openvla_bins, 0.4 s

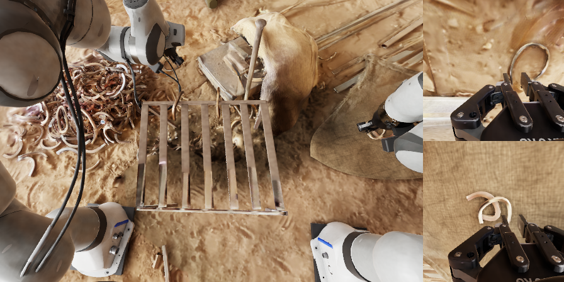R 566 -42 671, 36 22 91, -92 24 31, 22. L -152 -340 823, 12 7 99, -70 -70 13, 24. Camera 702, -4 -32 -95

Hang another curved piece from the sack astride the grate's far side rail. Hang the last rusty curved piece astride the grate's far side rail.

131 130 137 127 127 129 63 129 129 138 129 128 128 71
